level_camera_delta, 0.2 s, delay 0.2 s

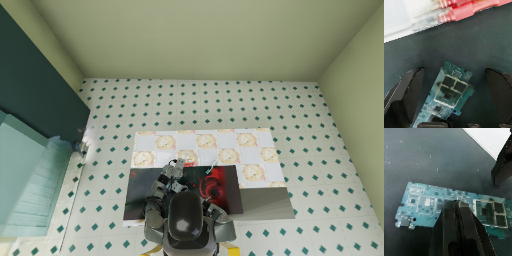R -112 1142 255, -62 54 57, 57 -19 80, 0. L -78 1142 312, 6 98 21, 96 0 -28, 63. Camera 1156, 0 87 50, 100 0 0

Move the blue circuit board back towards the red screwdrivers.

R578457469495517506520 L489496497501520500501
